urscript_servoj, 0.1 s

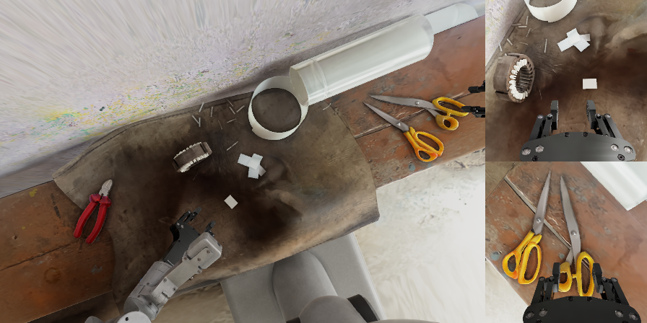R joints -13 62 -6 -65 16 0 56, 319 -506 124, 34 37 -86, 74 -67 0, 41. L joints 32 43 12 -112 9 12 -32, 271 167 132, 43 -54 -73, -89 -40 -22, 36. Camera 318 56 767, 7 -3 -100, -34 -94 0
servoj([-0.2221, 1.0804, -0.1063, -1.1265, 0.2779, 0.0060, 0.9799]) # right
rq_move(104) # right
servoj([0.5643, 0.7564, 0.2135, -1.9482, 0.1545, 0.2031, -0.5653]) # left
rq_move(121) # left

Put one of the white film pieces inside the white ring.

servoj([-0.2234, 1.0801, -0.1059, -1.1287, 0.2785, 0.0068, 0.9798]) # right
rq_move(102) # right
servoj([0.3181, 0.8179, 0.3718, -1.8547, 0.2687, 0.1277, -0.7630]) # left
rq_move(124) # left
